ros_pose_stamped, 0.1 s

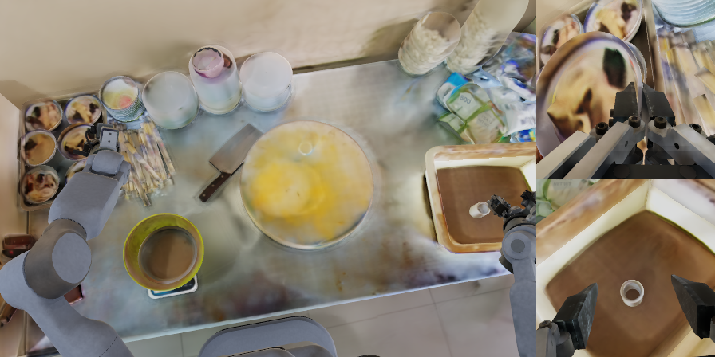R 334 -722 214, 46 -45 -77, -69 -72 0, 66. L 736 386 147, 65 33 -69, -7 -87 -49, 6. Camera 151 -38 1280, 32 -5 -95, -16 -99 0
right_pose: {position: {x: 0.3344, y: -0.7216, z: 0.2138}, orientation: {x: 0.872, y: -0.350, z: 0.317, w: 0.130}}
right_gripper: {position: 0.0655}
left_pose: {position: {x: 0.7361, y: 0.3855, z: 0.1470}, orientation: {x: -0.911, y: 0.120, z: -0.325, w: 0.226}}
left_gripper: {position: 0.0059}

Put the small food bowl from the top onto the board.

right_pose: {position: {x: 0.3343, y: -0.7217, z: 0.2137}, orientation: {x: 0.873, y: -0.349, z: 0.316, w: 0.130}}
right_gripper: {position: 0.0656}
left_pose: {position: {x: 0.7179, y: 0.3244, z: 0.1427}, orientation: {x: -0.900, y: 0.194, z: -0.333, w: 0.203}}
left_gripper: {position: 0.0000}
